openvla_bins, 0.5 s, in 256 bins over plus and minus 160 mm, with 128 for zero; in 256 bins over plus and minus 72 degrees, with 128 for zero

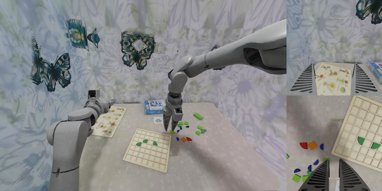R 160 202 706, 0 86 52, -100 4 -6, 31. L -240 32 716, -9 -18 98, 99 -6 8, 119. Base. Camera 581, -1 -86 -51

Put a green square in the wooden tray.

152 134 149 127 132 130 64 128 128 128 128 128 128 252 128 128 128
